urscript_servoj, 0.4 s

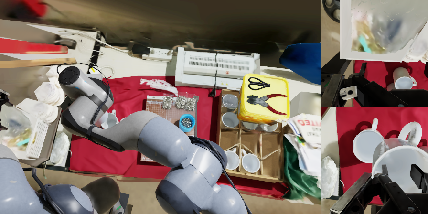R joints 44 35 21 -81 -14 114 -130, 363 372 200, 2 1 -100, 31 -95 -1, 43. L joints 48 -23 10 -130 4 107 132, 219 622 350, 0 0 -100, 97 25 0, 88. Camera 70 6 1212, 35 9 -93, 25 -97 0
servoj([0.7632, 0.6154, 0.3732, -1.4088, -0.2412, 1.9959, -2.2773]) # right
rq_move(132) # right
servoj([0.8299, -0.4024, 0.1780, -2.2700, 0.0624, 1.8615, 2.3010]) # left
rq_move(0) # left

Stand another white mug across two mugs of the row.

servoj([0.7766, 0.7077, 0.3730, -1.3375, -0.2515, 1.9882, -2.3142]) # right
rq_move(69) # right
